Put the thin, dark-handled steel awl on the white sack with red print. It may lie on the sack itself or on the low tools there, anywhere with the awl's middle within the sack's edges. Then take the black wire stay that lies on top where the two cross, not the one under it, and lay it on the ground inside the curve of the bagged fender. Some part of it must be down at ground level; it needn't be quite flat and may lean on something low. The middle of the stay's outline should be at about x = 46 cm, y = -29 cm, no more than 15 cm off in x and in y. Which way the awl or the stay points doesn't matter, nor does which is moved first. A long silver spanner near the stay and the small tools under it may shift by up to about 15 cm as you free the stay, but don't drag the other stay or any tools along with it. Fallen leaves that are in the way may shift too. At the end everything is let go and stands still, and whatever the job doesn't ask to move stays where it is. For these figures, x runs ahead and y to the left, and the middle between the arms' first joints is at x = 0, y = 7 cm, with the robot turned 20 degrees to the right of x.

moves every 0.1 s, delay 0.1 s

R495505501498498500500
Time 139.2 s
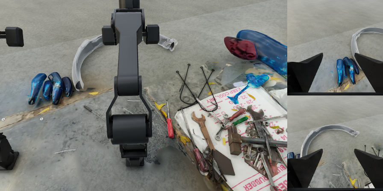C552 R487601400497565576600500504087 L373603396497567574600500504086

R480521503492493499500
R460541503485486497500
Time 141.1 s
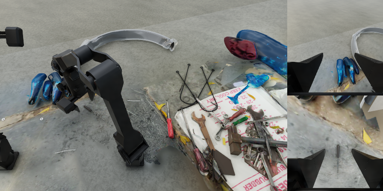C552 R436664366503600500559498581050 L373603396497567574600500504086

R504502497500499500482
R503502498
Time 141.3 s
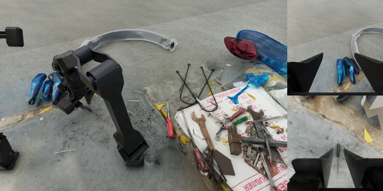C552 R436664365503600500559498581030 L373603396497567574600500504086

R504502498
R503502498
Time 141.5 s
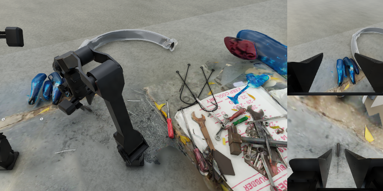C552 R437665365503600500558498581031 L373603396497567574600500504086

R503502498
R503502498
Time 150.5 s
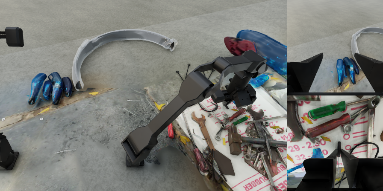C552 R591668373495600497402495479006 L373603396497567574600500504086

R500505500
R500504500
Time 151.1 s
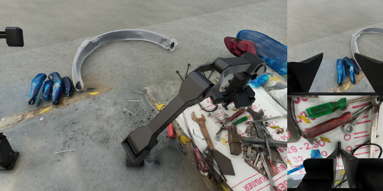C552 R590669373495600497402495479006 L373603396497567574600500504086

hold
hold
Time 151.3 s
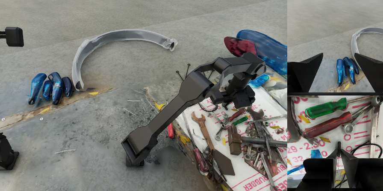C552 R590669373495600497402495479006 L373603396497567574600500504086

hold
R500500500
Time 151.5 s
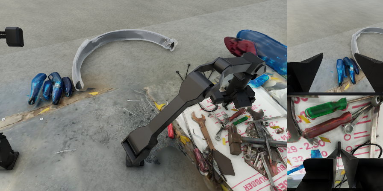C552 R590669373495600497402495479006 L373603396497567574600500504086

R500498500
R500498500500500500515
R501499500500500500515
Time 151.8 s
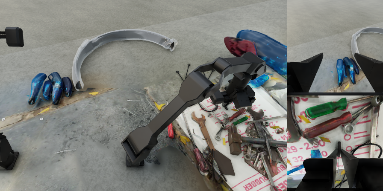C552 R590669373495600497402495479007 L373603396497567574600500504086

R500497500500500500514
R500496500
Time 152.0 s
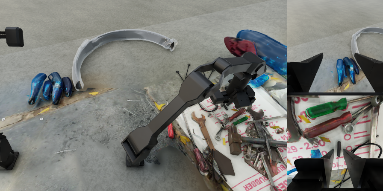C552 R591669373495600497402494479023 L373603396497567574600500504086

R500487500
R501477500
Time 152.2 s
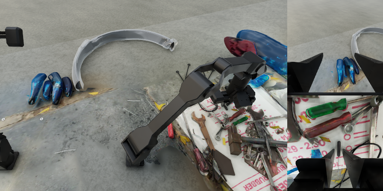C552 R591668373495600497402495479021 L373603396497567574600500504086

R496476503
R489477506
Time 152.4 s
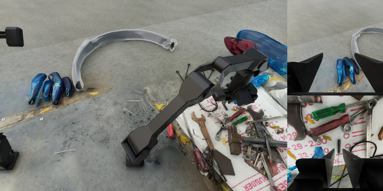C552 R591664373495600497402494479021 L373603396497567574600500504086

R484480510
R483481511
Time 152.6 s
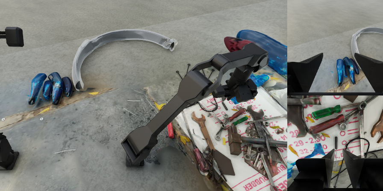C552 R588660375495600497402494479021 L373603396497567574600500504086

R489489507
R496496502
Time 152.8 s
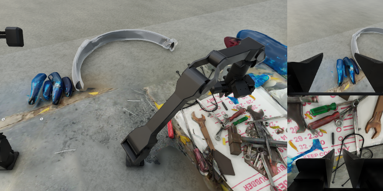C552 R585656377495600497402495479021 L373603396497567574600500504086

hold
hold
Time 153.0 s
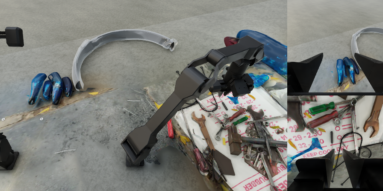C552 R584656377495600497402494479021 L373603396497567574600500504086

hold
hold
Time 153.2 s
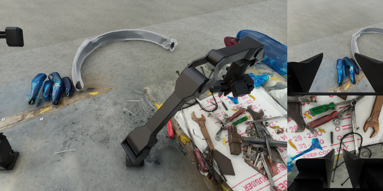C552 R584656377495600497402494479021 L373603396497567574600500504086

hold
R493502508500499499500
R473507525500496499500
R449514540500493500500
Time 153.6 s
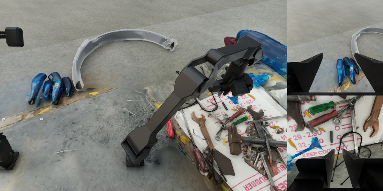C552 R582656379496600497403495478021 L373603396497567574600500504086

R433518544500492501500
R434517536500492500500
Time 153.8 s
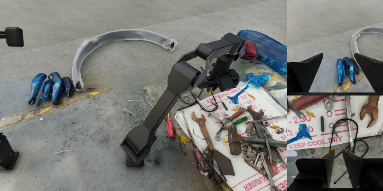C552 R567660389496600496404495471021 L373603396497567574600500504086

R453512521500495500500
R480505508
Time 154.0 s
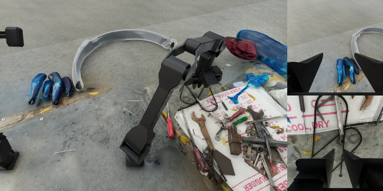C552 R556663395496600497406495467021 L373603396497567574600500504086

R497501501
hold
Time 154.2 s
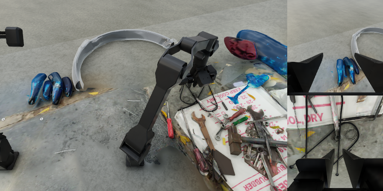C552 R555663395496600497406495467021 L373603396497567574600500504086

hold
hold
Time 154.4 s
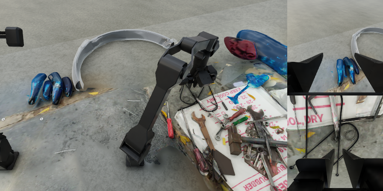C552 R555663394496600496406495468021 L373603396497567574600500504086

hold
R499502501
R499502502
R498504502499501500500
R498505502499502500500
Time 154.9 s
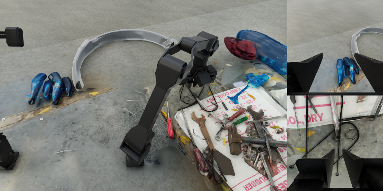C552 R555663395496600497406495467021 L373603396497567574600500504086

R499503502
R500503500
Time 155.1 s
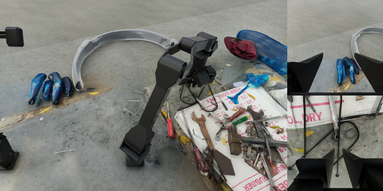C552 R554664395496600496405495469021 L373603396497567574600500504086

R500505500
R500505500
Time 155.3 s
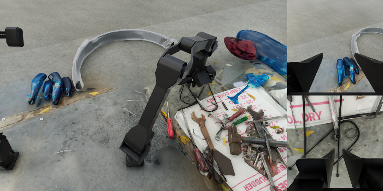C552 R555665396497600496405496469021 L373603396497567574600500504086

R500505499
R499506500
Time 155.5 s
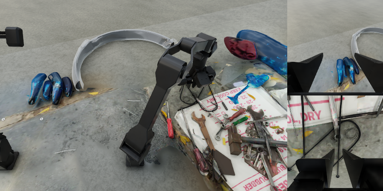C552 R554665395497600496405495469021 L373603396497567574600500504086

R499506500
R500505500
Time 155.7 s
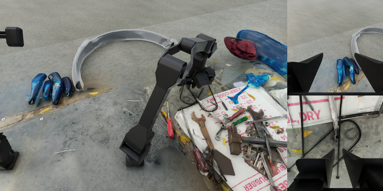C552 R554666395497600496405495469021 L373603396497567574600500504086

R500505499
R500506499
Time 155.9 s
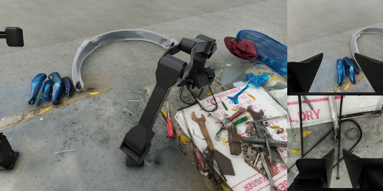C552 R554667395497600496405496469021 L373603396497567574600500504086

R500506499
R499506500
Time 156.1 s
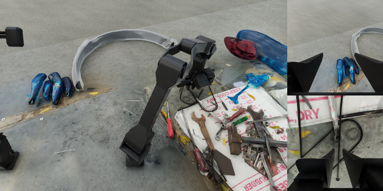C552 R554668395497600496405495469021 L373603396497567574600500504086

R500505500
R500506499
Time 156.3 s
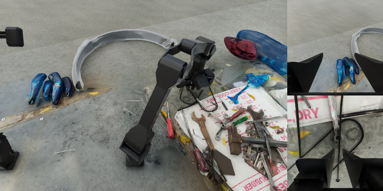C552 R554669395497600496405496469021 L373603396497567574600500504086

R500506499
R499506500
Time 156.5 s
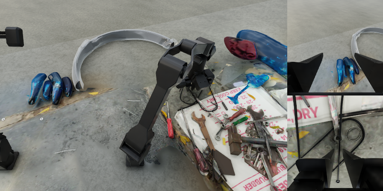C552 R554670395497600496405496469021 L373603396497567574600500504086

R499505500
R500500500
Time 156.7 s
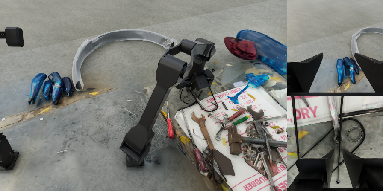C552 R554670395497600496405496469021 L373603396497567574600500504086

R500500500
hold
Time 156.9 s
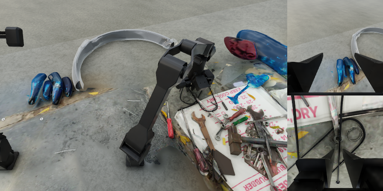C552 R554670395497600496405496469021 L373603396497567574600500504086

hold
R500501500500500500479
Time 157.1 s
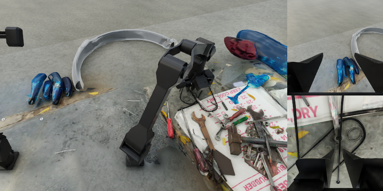C552 R554670395497600496405495469021 L373603396497567574600500504086

R500500500500500500479
R499501499500500500493
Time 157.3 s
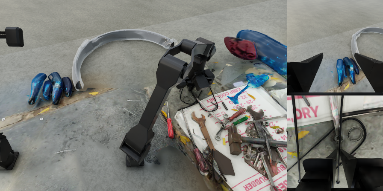C552 R555670396497600496405496469005 L373603396497567574600500504086

hold
hold
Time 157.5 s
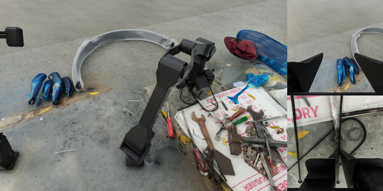C552 R555670396497600497405496469002 L373603396497567574600500504086

hold
R500490500
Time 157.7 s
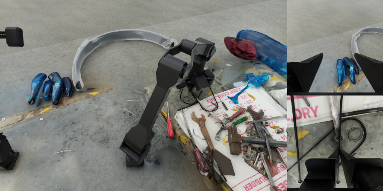C552 R555670396497600497405496469002 L373603396497567574600500504086

R500480500
R494466500
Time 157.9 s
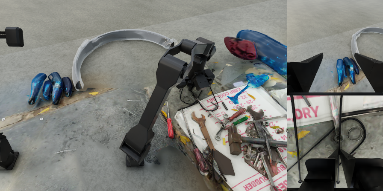C552 R554668395496600496405495469002 L373603396497567574600500504086

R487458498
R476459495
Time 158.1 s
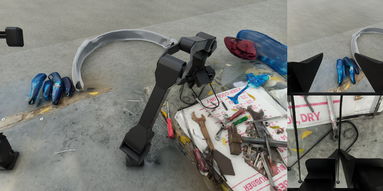C552 R553662395496600495405495469002 L373603396497567574600500504086

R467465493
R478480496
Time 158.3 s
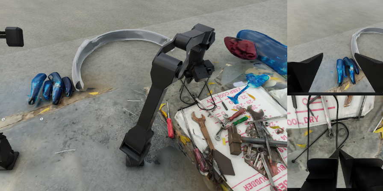C552 R548654394497600496405496469000 L373603396497567574600500504086

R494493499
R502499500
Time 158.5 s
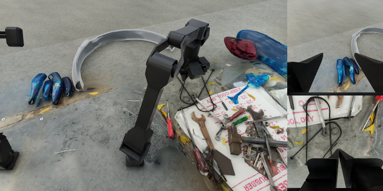C552 R544650393497600496405496469000 L373603396497567574600500504086

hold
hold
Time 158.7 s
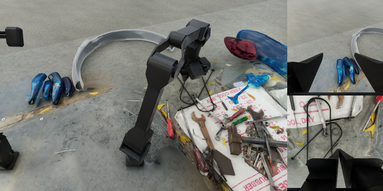C552 R544651393497600496405496470000 L373603396497567574600500504086

hold
R500498501501500500521
R500498501501500500521
R500499500500500500517
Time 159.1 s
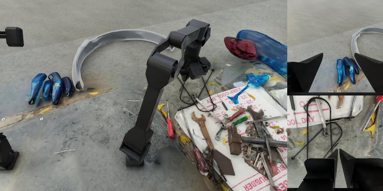C552 R544650393497600496405496470014 L373603396497567574600500504086

hold
hold
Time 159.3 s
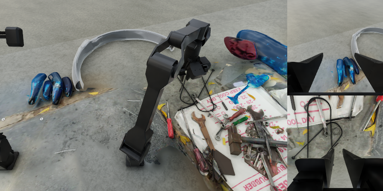C552 R544650393497600496405496469022 L373603396497567574600500504086

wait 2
R508513500500499500500
R521537499500497500500
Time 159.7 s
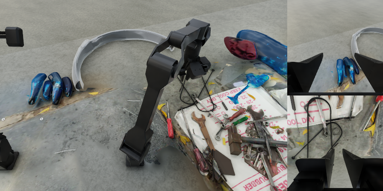C552 R544651393497600496405496469021 L373603396497567574600500504086

R524545496500497501500
R513527496
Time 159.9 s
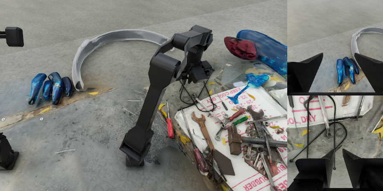C552 R551662393497600497406496467021 L373603396497567574600500504086

R504506499
hold
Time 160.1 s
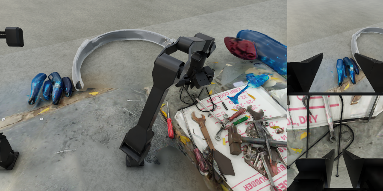C552 R551663392497600497406496466021 L373603396497567574600500504086

hold
hold
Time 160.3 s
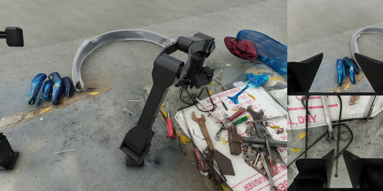C552 R551663392496600496406495466021 L373603396497567574600500504086

hold
R500501500499501499500
R499503499499502499500
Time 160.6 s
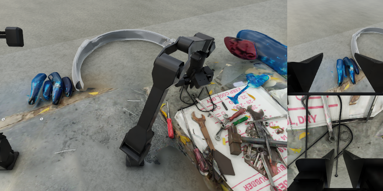C552 R551663392496600496406495467021 L373603396497567574600500504086

R499504498500503500500
R500505498500503500500
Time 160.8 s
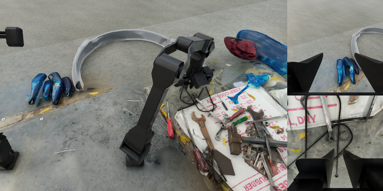C552 R551663392497600496405496468021 L373603396497567574600500504086

R500504499
R500505499
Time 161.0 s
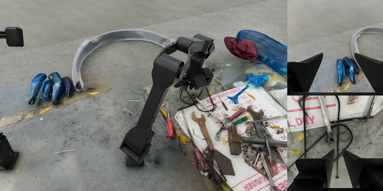C552 R551664392497600496405496470021 L373603396497567574600500504086

R500505499
R500505499
